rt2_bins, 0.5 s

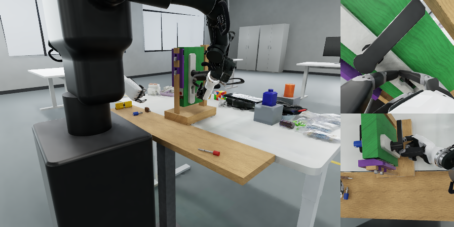R 435 -12 181, -16 99 -1, 70 11 -71, 0, tips -3 127 199, -4 148 204, -13 120 143, -34 125 145, -52 130 146. L 314 237 84, 87 6 -49, -23 -83 -50, 34, tips 11 108 207, 12 162 212, 20 120 144, 41 126 145, 59 131 145. Camera -231 -769 348, 55 78 -30, 81 -58 -1

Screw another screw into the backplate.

0 128 128 128 128 128 128 255 128 128 128 128 128 128 128 128 128 128 128 128 128 128 128 96 117 107 78 169 152 157 128 128 128 128 128 128 128 128 128 128 128 128 128 128 128
